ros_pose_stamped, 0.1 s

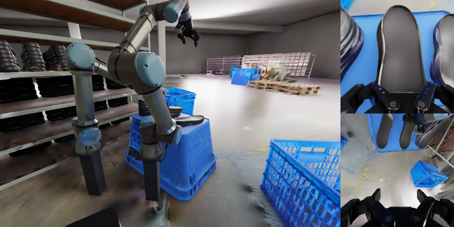R 254 -461 1052, 65 -23 -72, 52 83 20, 87. L 307 -263 560, 22 -21 -95, -65 -76 2, 84. Camera -783 -431 920, 94 10 -32, 10 -99 -1
right_pose: {position: {x: 0.2538, y: -0.4606, z: 1.0521}, orientation: {x: 0.292, y: 0.880, z: -0.008, w: 0.374}}
right_gripper: {position: 0.0875}
left_pose: {position: {x: 0.3067, y: -0.2628, z: 0.5595}, orientation: {x: 0.928, y: -0.340, z: 0.142, w: 0.063}}
left_gripper: {position: 0.0843}

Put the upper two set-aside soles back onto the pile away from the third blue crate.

right_pose: {position: {x: 0.2537, y: -0.4606, z: 1.0523}, orientation: {x: 0.292, y: 0.880, z: -0.008, w: 0.374}}
right_gripper: {position: 0.0876}
left_pose: {position: {x: 0.2802, y: -0.3078, z: 0.5611}, orientation: {x: 0.909, y: -0.382, z: 0.151, w: 0.067}}
left_gripper: {position: 0.0492}
